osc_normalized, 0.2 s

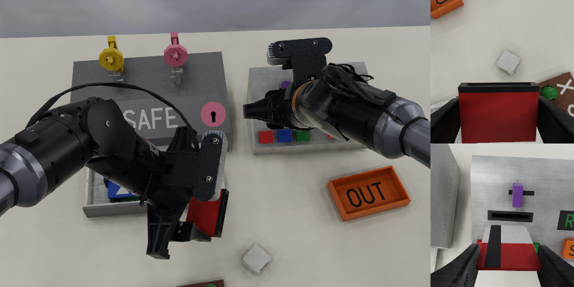R 431 -96 135, 57 3 -82, 5 -100 0, 47. L 257 41 155, 0 -52 -85, -97 22 -13, 62. Camera -16 37 729, 55 -2 -84, -4 -100 0

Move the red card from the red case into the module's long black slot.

[0.016, -0.002, -0.028, 0.000, 0.000, 0.000, 0.95, 0.000, 0.000, 0.000, 0.000, 0.000, 0.000, 0.56]
